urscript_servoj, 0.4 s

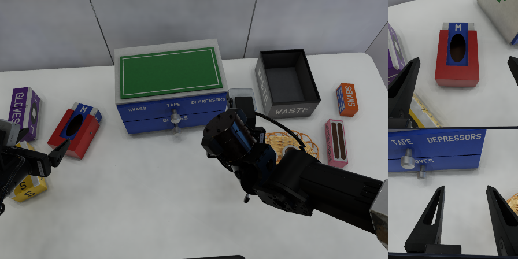R joints 49 101 -66 11 -29 35, 322 -87 167, 78 11 -62, 7 -99 -9, 46. L joints 2 84 -22 -36 -17 10, 333 297 135, 86 -25 -44, -29 -96 -3, 97. Camera 43 -8 686, 47 -2 -88, -5 -100 0
servoj([0.8466, 1.7562, -1.1471, 0.1992, -0.5131, 0.6041]) # right
rq_move(134) # right
servoj([0.0405, 1.4736, -0.3812, -0.6225, -0.2966, 0.1732]) # left
rq_move(0) # left

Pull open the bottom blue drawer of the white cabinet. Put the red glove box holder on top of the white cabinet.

servoj([0.8965, 1.9408, -1.2684, 0.1897, -0.5490, 0.6343]) # right
rq_move(135) # right
servoj([0.0453, 1.5791, -0.4035, -0.6689, -0.3218, 0.1878]) # left
